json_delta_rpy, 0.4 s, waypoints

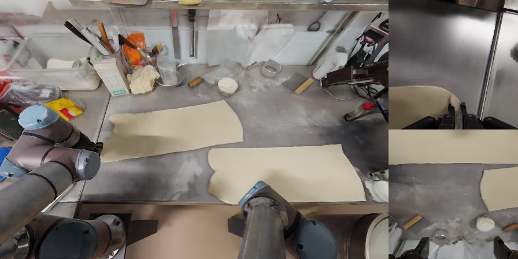R 373 -379 427, 50 1 -87, -2 100 -1, 88. L 307 421 55, 0 -1 -100, -17 98 -1, 10. Camera 70 3 753, 46 -1 -89, 0 -100 1

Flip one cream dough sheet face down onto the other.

{"left": {"position": {"x": -1.7, "y": 5.0, "z": -30.8}, "rotation": {"roll": 0.6, "pitch": 0.2, "yaw": -0.2}, "grip": 0.00}}
